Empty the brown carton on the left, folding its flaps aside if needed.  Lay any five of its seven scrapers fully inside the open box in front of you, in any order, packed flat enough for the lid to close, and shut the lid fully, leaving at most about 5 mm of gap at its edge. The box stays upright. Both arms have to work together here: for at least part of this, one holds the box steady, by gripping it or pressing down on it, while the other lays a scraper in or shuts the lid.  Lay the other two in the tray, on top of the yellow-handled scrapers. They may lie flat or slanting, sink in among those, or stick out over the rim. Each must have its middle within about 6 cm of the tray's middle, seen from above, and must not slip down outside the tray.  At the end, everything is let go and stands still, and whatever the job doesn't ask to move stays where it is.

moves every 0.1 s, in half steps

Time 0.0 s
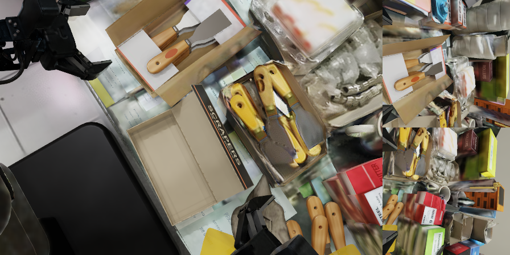C581 R539673247562559552565499424107e453668174 L460702327578555530538497407107e345645277

R482516499499502502460 L521510500497494510460
R465530496498504503460 L542518499494488518460
R431558495495508509460 L586516499489482524460e611604532
R412574493494510510460 L608524500484476532460e673624533
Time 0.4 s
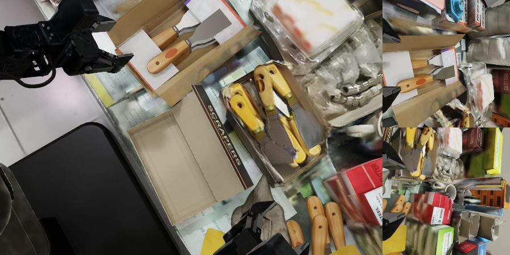C581 R532680246564560548561498421061e443664169 L467710327561571534549500413062e359657279

R393590494494510515460e416442433 L618512503485480526464
R390596490493512517471e431436431 L609508503485482522475
R391598486490510517486 L576508504489486515489
R389594489492510518500 L552506514494490510500
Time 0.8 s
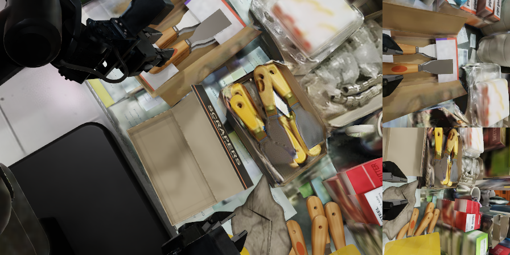C581 R513696244563567539553499415027e429653159 L484713326546583533559500419032e387671286

R392592491493510517500 L526504508497494505500
R394590492493510517500e471460474 L510500506
R406578492494508515500e489472475 Le490500529
R422564492496504511500 Le488500537
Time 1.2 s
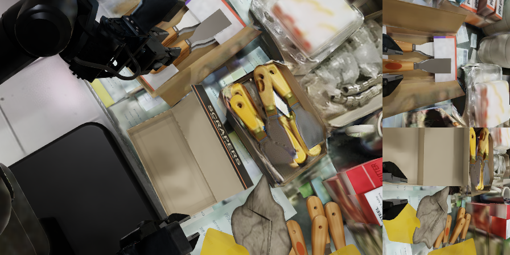C581 R496712242560574532547500412026e423647156 L486714327544584533561499420032e390672291

R446544494497504510500 L498502503
R461532496496502507500
R482514499e510500490 Le496500519
R491506499e514502487 Le496500519
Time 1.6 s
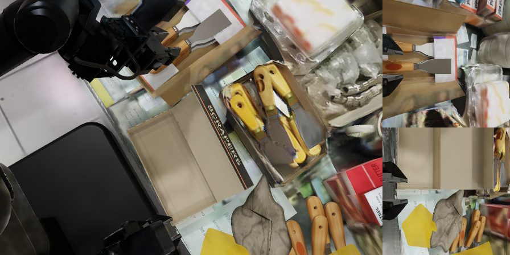C581 R489717241557577529546500411026e422645155 L486714327544584533560500420032e389672294

hold
hold
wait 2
R513516510500502500500 L517508510496502507500
R525530521500504500500 L533516519491502511500
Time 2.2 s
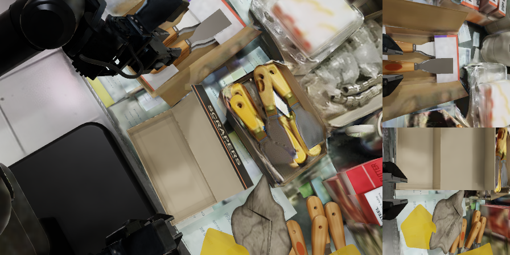C581 R490719242557577529545500411026e424647155 L488715328541586531559500419032e392672297

R527538520 L544520528492500509500
R523540516e536530509 L542528527492500509500e552498553
R517532510e540522498 L526534515494500506500e517496558
R515524506 L511536513
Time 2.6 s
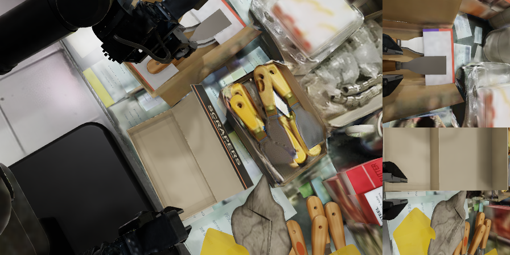C581 R494726245558577528544500410026e429652158 L494721332537589527560499420032e401672304

R507512504 L501532498
R502504501 L498524499
Re514502492 L497512501e489496528
Re514502492 L498506499e491496525
